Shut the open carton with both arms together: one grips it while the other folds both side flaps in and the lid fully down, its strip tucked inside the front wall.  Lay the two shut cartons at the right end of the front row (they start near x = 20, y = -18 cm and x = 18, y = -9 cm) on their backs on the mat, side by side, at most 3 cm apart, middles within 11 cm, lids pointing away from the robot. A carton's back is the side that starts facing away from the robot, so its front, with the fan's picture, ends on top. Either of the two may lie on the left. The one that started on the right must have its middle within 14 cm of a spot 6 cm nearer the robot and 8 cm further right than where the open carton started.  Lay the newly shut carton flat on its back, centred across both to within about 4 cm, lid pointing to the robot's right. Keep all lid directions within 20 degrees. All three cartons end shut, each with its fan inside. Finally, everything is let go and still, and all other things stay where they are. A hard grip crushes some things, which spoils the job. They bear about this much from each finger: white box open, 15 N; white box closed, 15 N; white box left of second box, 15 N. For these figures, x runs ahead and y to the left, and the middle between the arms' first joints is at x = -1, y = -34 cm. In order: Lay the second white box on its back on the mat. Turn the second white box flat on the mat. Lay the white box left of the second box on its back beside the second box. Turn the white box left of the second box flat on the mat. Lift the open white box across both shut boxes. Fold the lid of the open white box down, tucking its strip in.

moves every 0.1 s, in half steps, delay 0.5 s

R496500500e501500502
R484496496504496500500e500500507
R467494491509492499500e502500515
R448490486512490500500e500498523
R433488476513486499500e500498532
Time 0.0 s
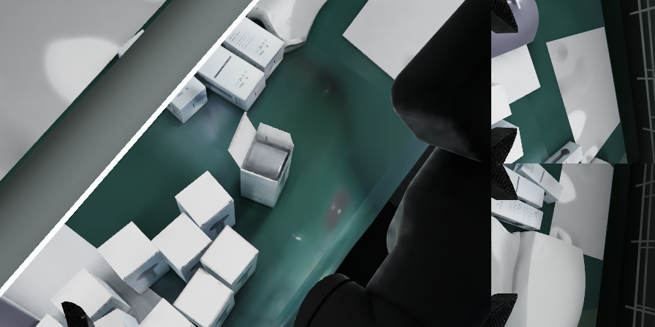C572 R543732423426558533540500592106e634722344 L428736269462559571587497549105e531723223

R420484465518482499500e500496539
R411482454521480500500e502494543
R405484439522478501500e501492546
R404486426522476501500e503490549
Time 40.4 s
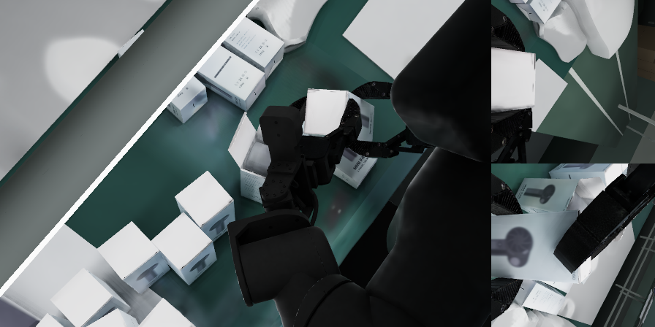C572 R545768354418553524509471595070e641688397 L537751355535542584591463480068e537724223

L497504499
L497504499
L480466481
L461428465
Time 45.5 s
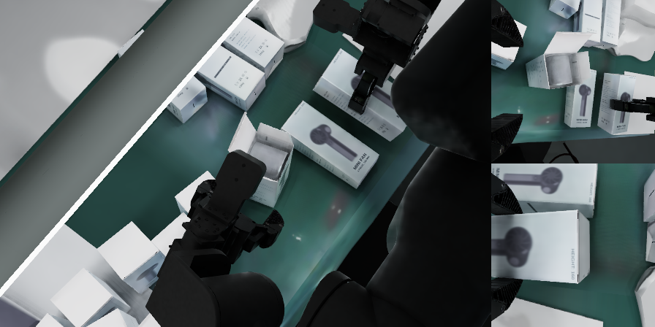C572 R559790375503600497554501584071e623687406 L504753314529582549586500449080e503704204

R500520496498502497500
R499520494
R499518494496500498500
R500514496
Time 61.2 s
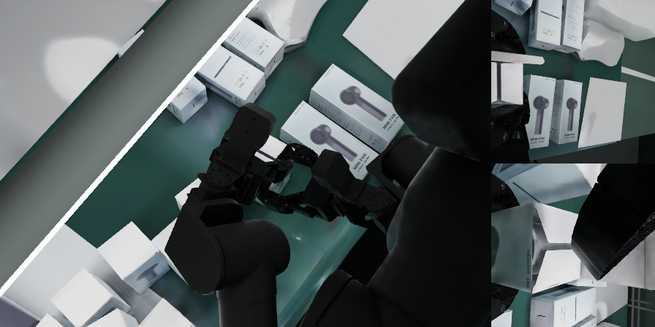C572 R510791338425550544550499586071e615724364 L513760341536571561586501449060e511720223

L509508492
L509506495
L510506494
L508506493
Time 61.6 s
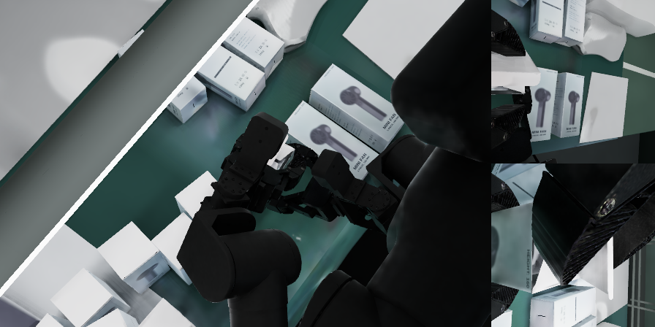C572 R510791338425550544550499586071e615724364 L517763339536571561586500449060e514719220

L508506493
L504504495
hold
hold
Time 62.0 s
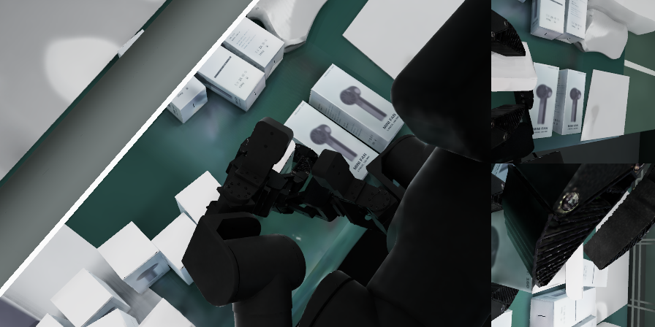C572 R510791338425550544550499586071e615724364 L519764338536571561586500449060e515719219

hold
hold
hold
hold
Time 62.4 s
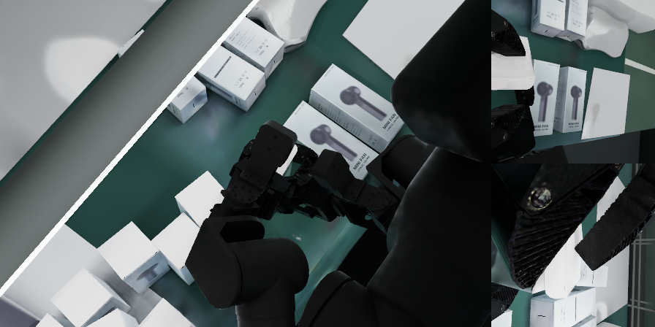C572 R510791338425550544550499586071e615724364 L520765337536571561586500449060e516719218

hold
L491500508
L482502513
L482504513
L484504509
L486504508
L488504507
L490504506
L491502508
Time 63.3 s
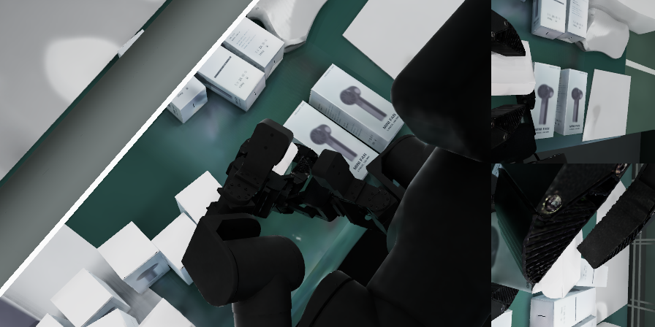C572 R510791338425550544550499586071e615724364 L518765338536571561586500449060e515719219

L492502507
L491500505
L493502504
L493500504
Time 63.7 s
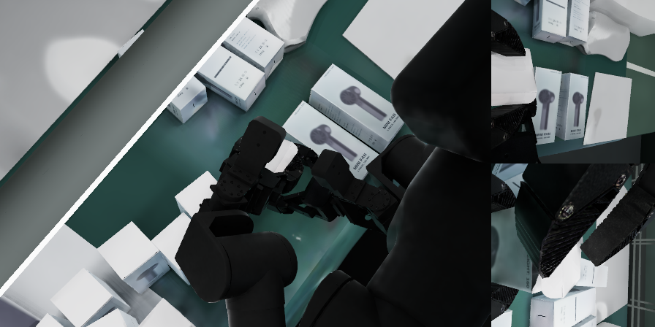C572 R510791338425550544550499586071e615724364 L516766339536571561586501449060e514719220

L495500503
L498498504
hold
hold
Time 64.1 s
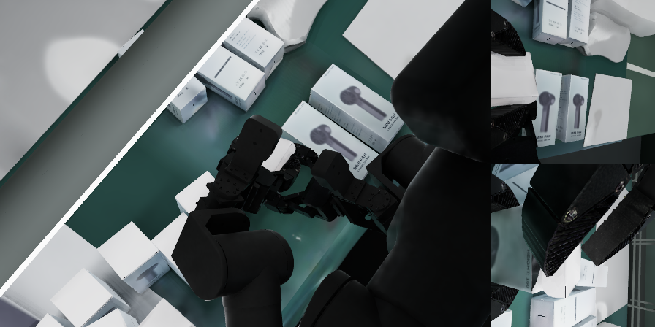C572 R510791338425550544550499586071e615724364 L515767340536571561586501449060e513720221

hold
hold
hold
hold
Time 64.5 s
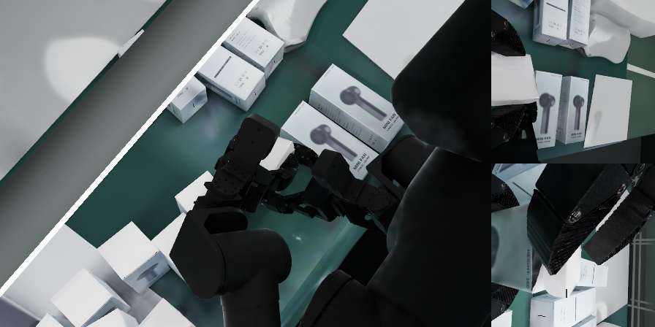C572 R510791338425550544550499586071e615724364 L514767340536571561586501449060e513720221

L512496493
L524492486
L536492479
L540496477
L529506483
L516514491
L506516494
L502516496
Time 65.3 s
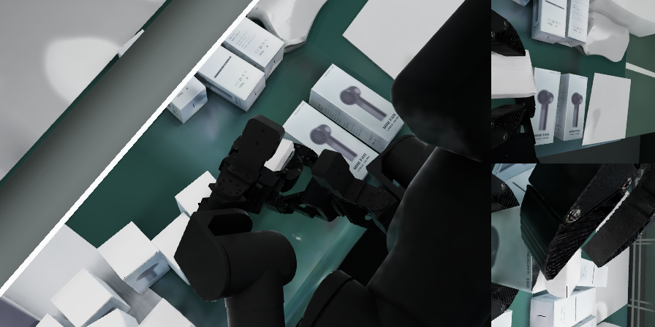C572 R510791338425550544550499586071e615724364 L517766339536571561586500449060e514720220

L501512497
L501508497
L503504498
hold
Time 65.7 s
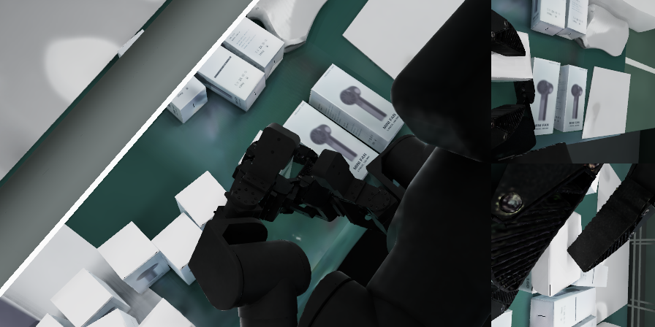C572 R510791338425550544550499586071e615724364 L521767337536571561586500449060e516719217

L495484491
L487466485
L467442463
L455430445
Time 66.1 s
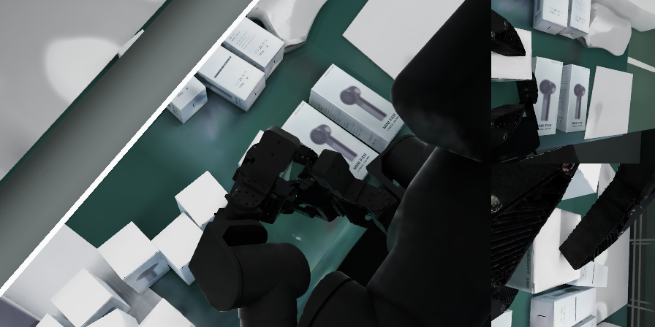C572 R510791338425550544550499586071e615724364 L521768336536571561586500449060e517718217

L447428436501500502516
L450428434501500502516
L470456460501500502512
L488484486499500503505
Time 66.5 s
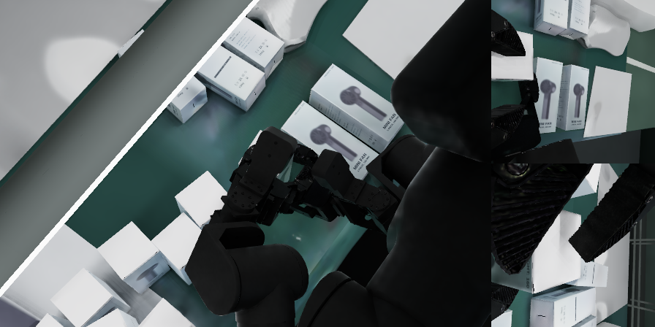C572 R510791338425550544550499586071e615724364 L519764334537571561586500449060e516717215

hold
hold
hold
hold
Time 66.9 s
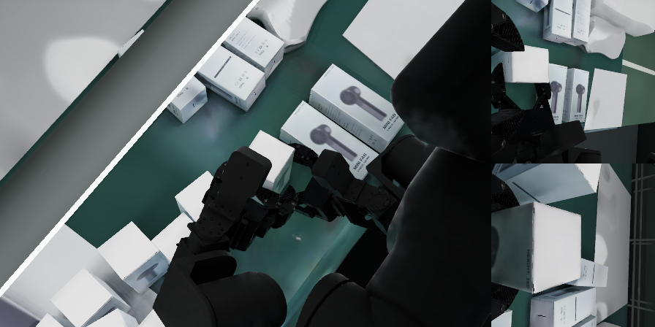C572 R510791338425550544550499586071e615724364 L510750322536571561586500449074e513710206

hold
hold
hold
R500470504
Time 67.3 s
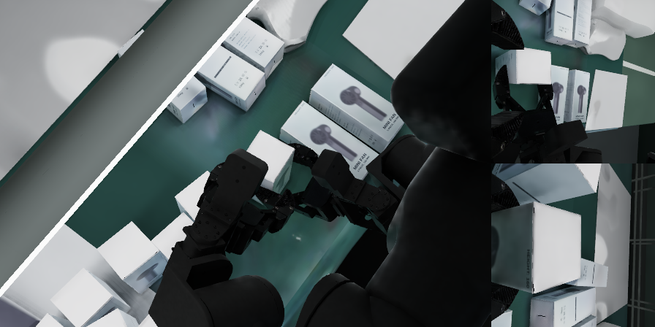C572 R510791338425550544550499586071e615724364 L510750321537571560586500448075e513709205

R500438507
R499426514496502500500
R502432515491504501500
R511452524481508499500e533484520
R516466528473512497500e540482516
R525480532466516494500
R524482530465516495500
R523482533466516497500
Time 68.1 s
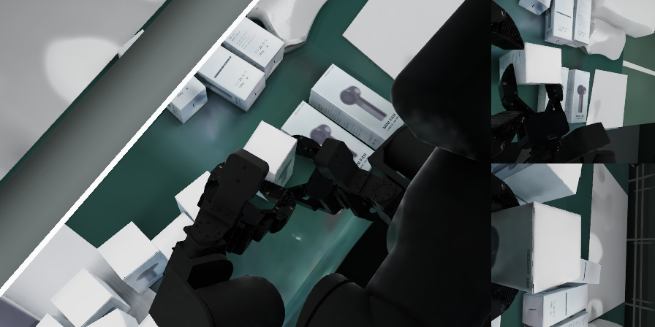C572 R511781339426552543551501586071e617722369 L510750321536571560586500448075e513709205

R523484533466516497500
R522484531465516495500
R523482533465516495500
R522480534466516497500
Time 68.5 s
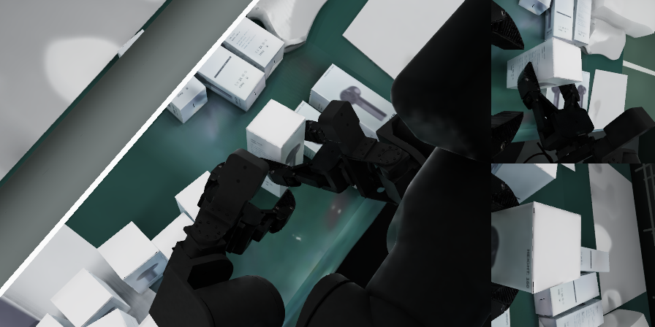C572 R516775345433564537560518578071e625718374 L510750321536571560586500448075e513709205

R523482533467516496500
R523488528466518494500
R522492526468520493500
R523500524473524493500
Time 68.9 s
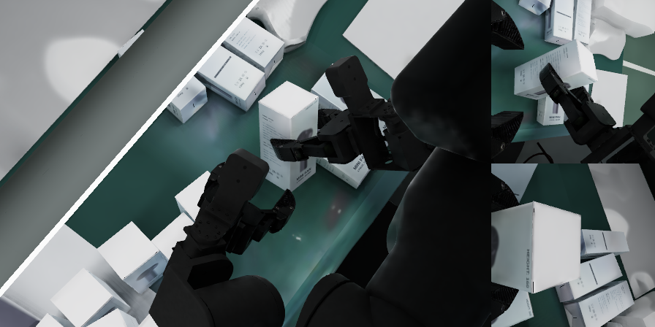C572 R520773350439574527568532566071e630713379 L510750321536571560586500448075e513709205

R523506519473526493500
R526510513472526491500
R525510516473526490500
R522510515473524490500
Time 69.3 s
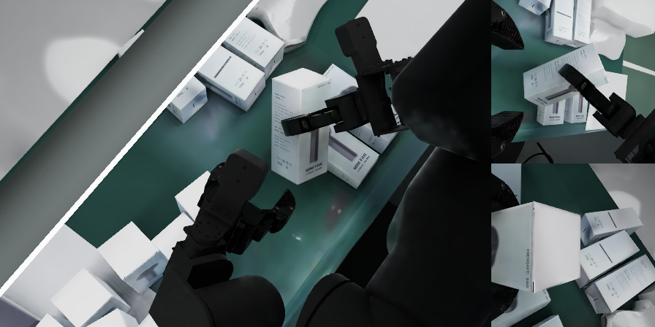C572 R526771355446583514577543547071e634706386 L510750321536571560586500448075e513709205

R523510517473524490500
R524510518473526490500
R523510517473526490500e516486500
R523510517473526490500e518486499
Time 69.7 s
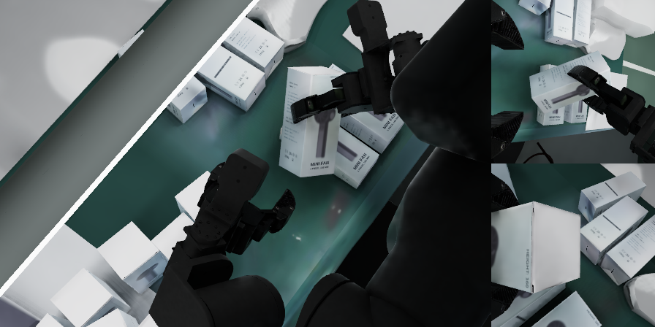C572 R532774358455589504588544520071e638702388 L510750321536571560586500448075e513709205

R523512519473528490500
R525514520473526490500
R525512520473526490500
R526512522475526489500
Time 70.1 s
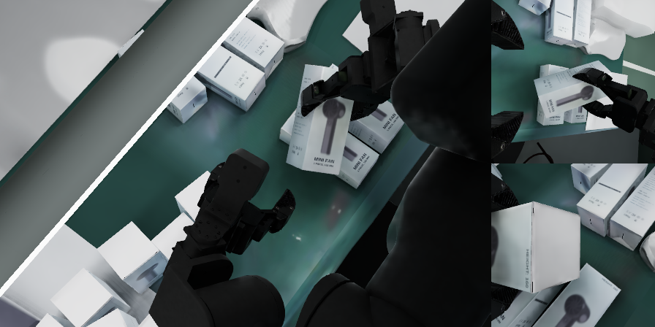C572 R536776359461592494592539498071e640699389 L510750321536571560586500448075e513709205

R524514521475526489500
R525516520475526489500
R525514520475526489500
R524516518475524489500
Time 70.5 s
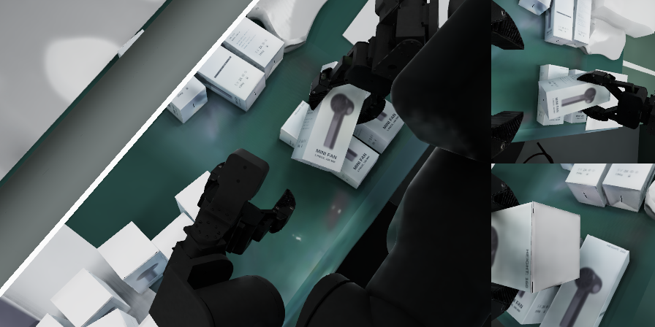C572 R541779361466592481592529473071e643696389 L510750321536571560586500448075e513709205

R520518519479522491500e518520464
R510512513488512495500e516528456
R506514503492508498500
R502516503
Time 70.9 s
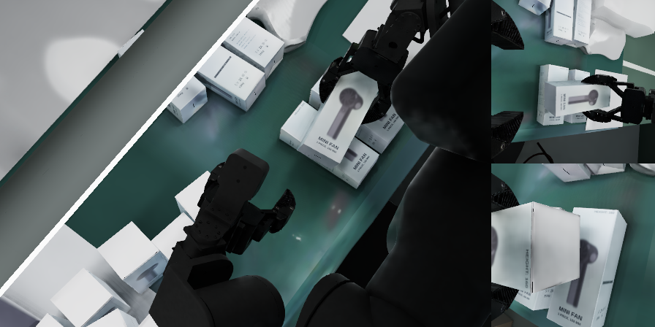C572 R546781363469590469587514452071e645694389 L510750321536571560586500448075e513709205

R504518502e503524468
R502514499497502499500e504528463
R501510497495504499500
R499510503
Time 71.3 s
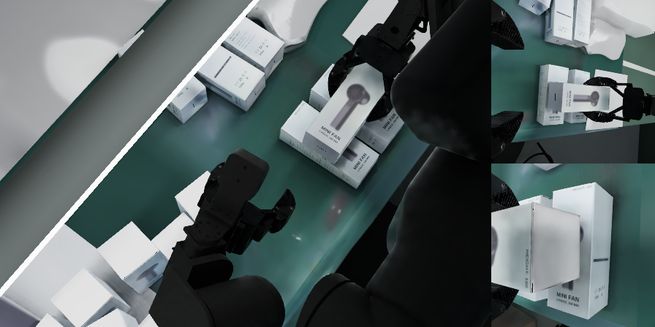C572 R550784366470587462581503442071e648696384 L510750321536571560586500448075e513709205

R498510501
R497510499e499518475
R499506498501500502520e502516476
R499502498498502501520
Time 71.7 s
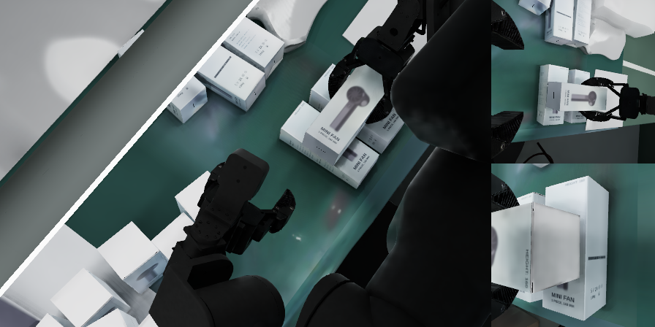C572 R551788366470587460580500440071e648700378 L510750321536571560586500448075e513709205

R500500500500500500517
R498500501500500500507
hold
hold
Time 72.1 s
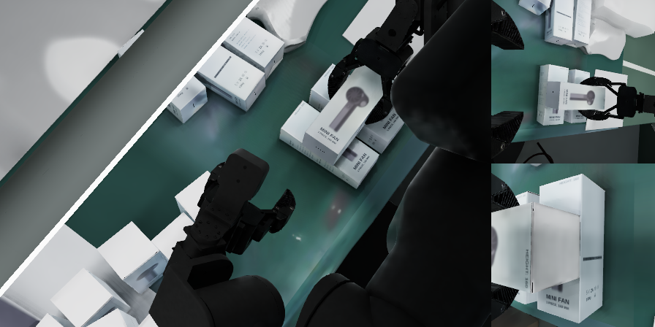C572 R550790366470587460580500440073e648702376 L510750321536571560586500448075e513709205

hold
hold
hold
hold
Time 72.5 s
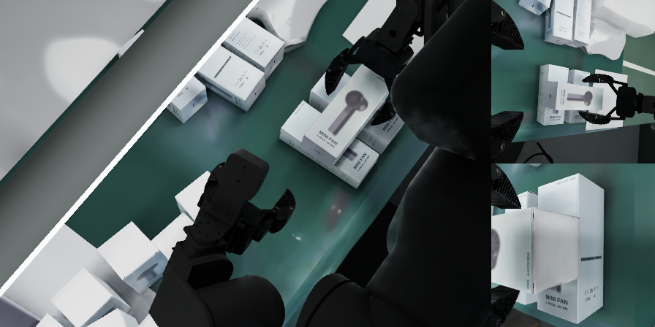C572 R550790366469587461580501439090e649702376 L510750321536571560586500448075e513709205

hold
hold
R514462517500500500505
R529422534500500500505
R534404552503500501509
R535406549503500501508e539472475
R522444531503500501505e523498468
R503480512
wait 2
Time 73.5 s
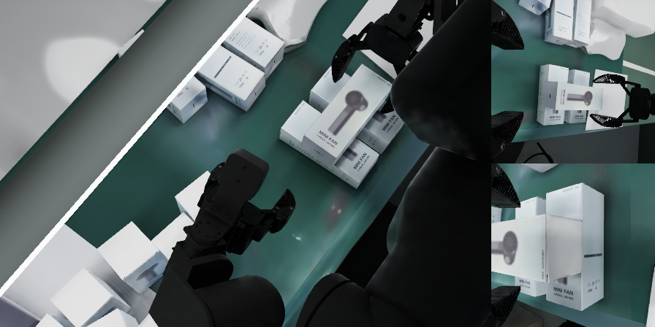C572 R554780370469586459579500439094e652698377 L510750321536571560586500448075e513709205

hold
hold
hold
hold
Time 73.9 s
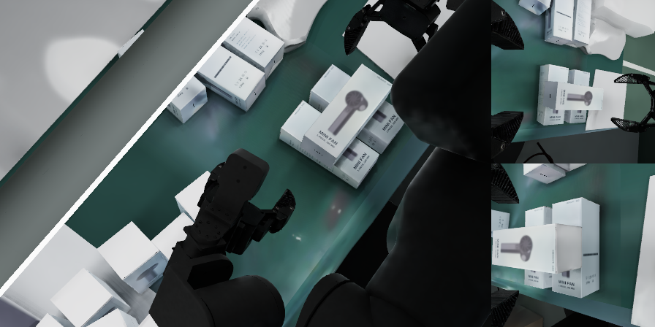C572 R557771375469586460579500439100e656695374 L510750321536571560586500448075e513709205

hold
hold
hold
hold
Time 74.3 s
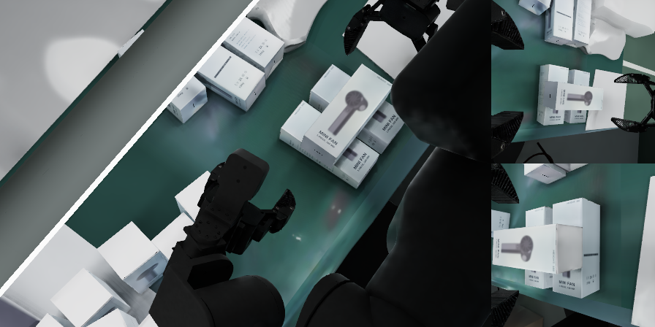C572 R557771375469586460579501439100e656695374 L510750321536571560586500448075e513709205

hold
hold
hold
hold
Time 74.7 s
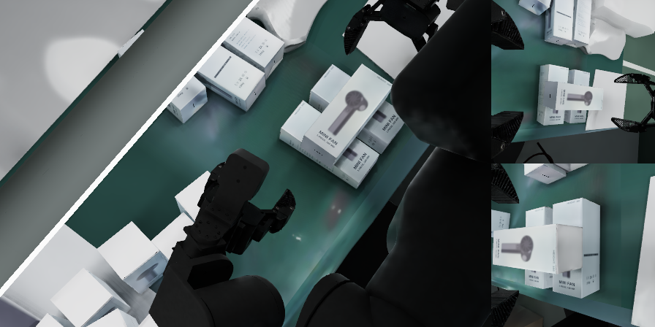C572 R557771375469586460579501439100e656695374 L510750321536571560586500448075e513709205

done
